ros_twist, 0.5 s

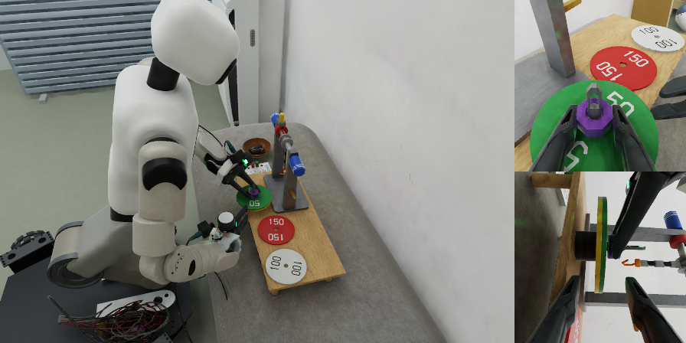R 177 -64 93, 59 81 0, 0 0 100, 35. L 215 -6 111, 57 -75 -34, -80 -60 0, 26. Camera 41 -712 827, 19 73 -66, 97 -25 0

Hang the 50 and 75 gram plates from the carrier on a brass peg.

right_twist: {linear: {x: 0.027, y: 0.036, z: -0.003}, angular: {x: 0.00, y: 0.00, z: -0.03}}
right_gripper: {position: 0.024}
left_twist: {linear: {x: 0.000, y: 0.000, z: 0.000}, angular: {x: 0.00, y: 0.00, z: 0.00}}
left_gripper: {position: 0.000}
